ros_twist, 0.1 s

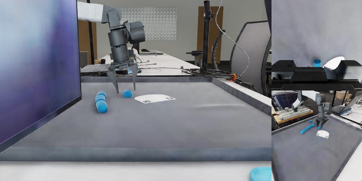R 537 24 33, 18 0 -98, 98 -1 18, 55. Camera 572 -838 193, 0 98 -19, 100 0 0

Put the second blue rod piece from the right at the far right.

twist: {linear: {x: -0.057, y: -0.081, z: 0.029}, angular: {x: -0.05, y: 0.13, z: 0.13}}
gripper: {position: 0.052}
